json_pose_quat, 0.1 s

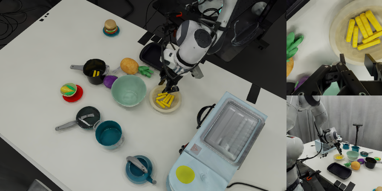R 584 199 96, 25 -20 -95, 37 92 -10, 39. Camera 995 513 981, -31 -34 -89, -74 67 1
{"arm": {"position": [0.584, 0.199, 0.096], "rotation": [0.144, 0.180, 0.970, -0.077], "gripper": 0.039}}

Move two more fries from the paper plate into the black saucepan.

{"arm": {"position": [0.590, 0.200, 0.085], "rotation": [0.200, 0.212, 0.951, -0.105]}}
